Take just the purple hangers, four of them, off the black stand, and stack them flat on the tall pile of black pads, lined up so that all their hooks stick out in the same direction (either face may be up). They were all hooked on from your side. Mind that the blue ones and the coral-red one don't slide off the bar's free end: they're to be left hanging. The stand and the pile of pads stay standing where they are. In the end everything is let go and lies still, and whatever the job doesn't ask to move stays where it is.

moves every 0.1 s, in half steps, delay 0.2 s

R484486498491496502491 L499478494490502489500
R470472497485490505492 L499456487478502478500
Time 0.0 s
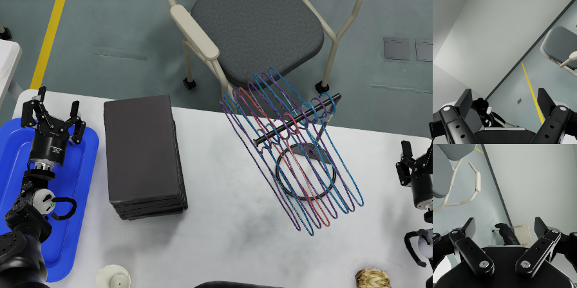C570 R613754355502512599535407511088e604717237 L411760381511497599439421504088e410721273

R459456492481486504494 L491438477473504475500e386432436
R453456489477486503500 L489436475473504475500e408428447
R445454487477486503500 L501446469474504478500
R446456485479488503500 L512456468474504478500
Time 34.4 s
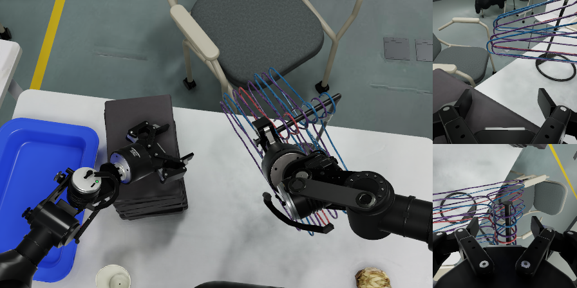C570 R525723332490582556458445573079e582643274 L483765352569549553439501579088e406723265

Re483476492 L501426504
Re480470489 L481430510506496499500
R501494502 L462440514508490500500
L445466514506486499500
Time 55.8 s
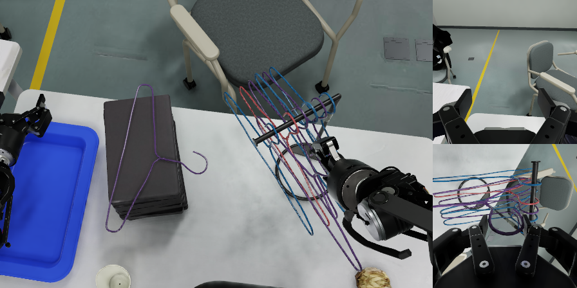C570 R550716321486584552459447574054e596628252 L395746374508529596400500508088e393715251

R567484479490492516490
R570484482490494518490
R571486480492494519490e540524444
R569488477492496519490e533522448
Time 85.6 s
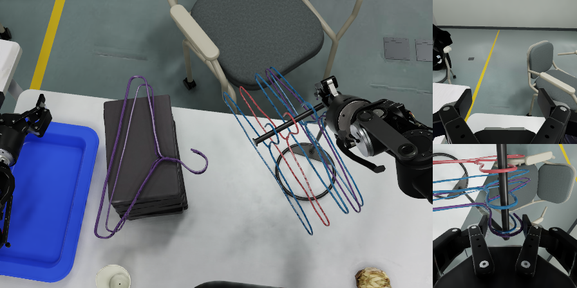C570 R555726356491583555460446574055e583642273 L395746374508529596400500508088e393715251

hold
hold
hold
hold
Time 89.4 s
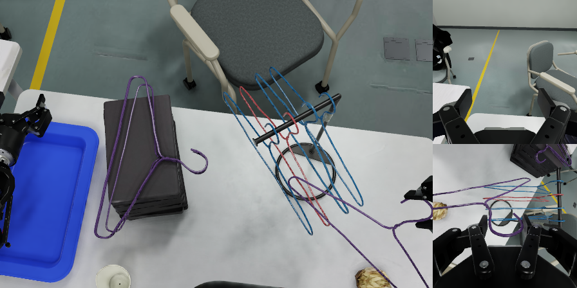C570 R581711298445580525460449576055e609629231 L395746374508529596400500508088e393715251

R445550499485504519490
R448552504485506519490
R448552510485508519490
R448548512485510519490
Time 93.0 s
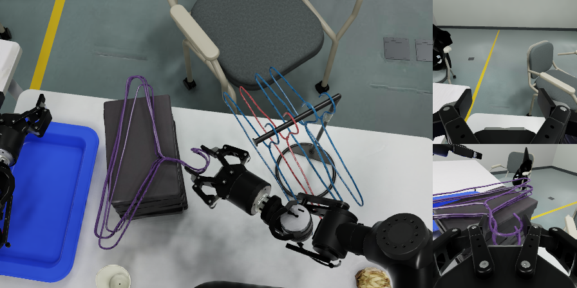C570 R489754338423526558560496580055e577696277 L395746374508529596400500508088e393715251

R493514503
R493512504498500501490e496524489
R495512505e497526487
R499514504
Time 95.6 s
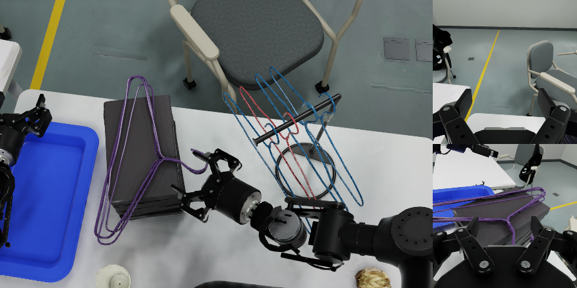C570 R483746328424536554554489583079e580689279 L395746374508529596400500508088e393715251

R495494488499496496500
R497496493
Re507506497
Re505508495
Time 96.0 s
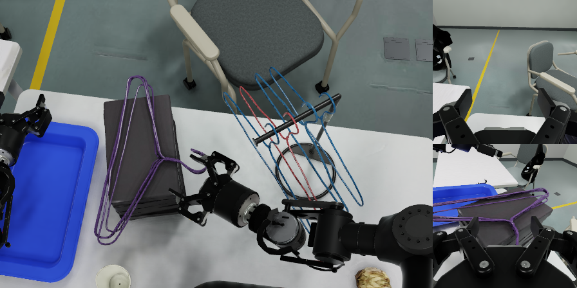C570 R482744327424537553552488584079e580688280 L395746374508529596400500508088e393715251

hold
hold
hold
hold
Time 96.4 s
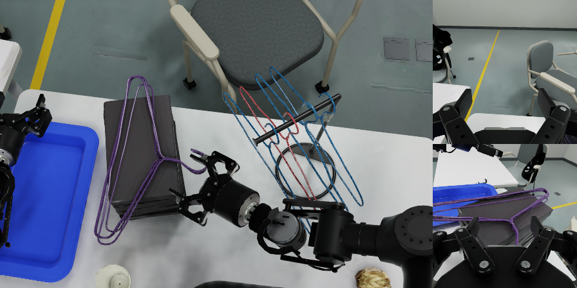C570 R482744327424538553552488584079e581688279 L395746374508529596400500508088e393715251

hold
hold
hold
hold
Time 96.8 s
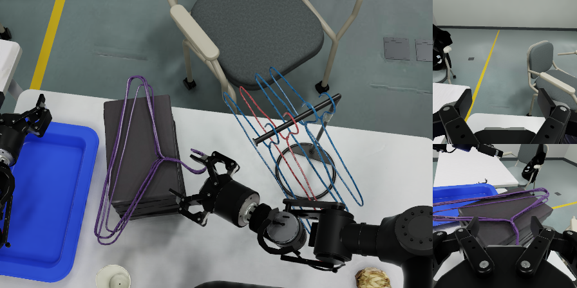C570 R482744327424538552552488585079e581688279 L395746374508529596400500508088e393715251

hold
hold
hold
hold
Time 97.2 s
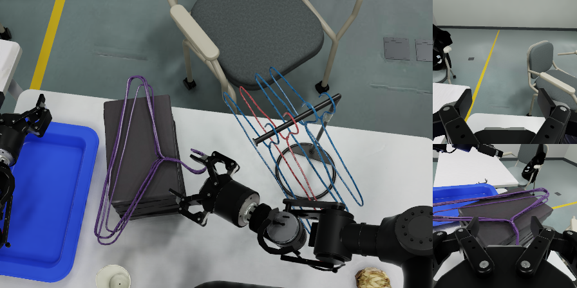C570 R482744327424538552552488585079e581688279 L395746374508529596400500508088e393715251

hold
hold
hold
hold
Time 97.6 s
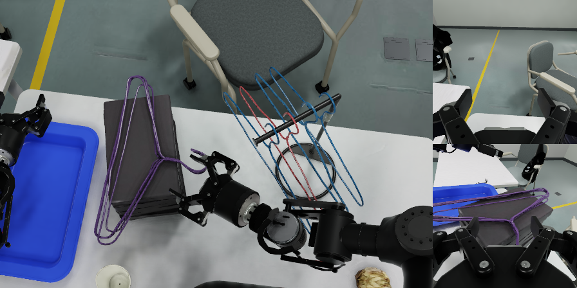C570 R482744327424538552552488585079e581688279 L395746374508529596400500508088e393715251

done
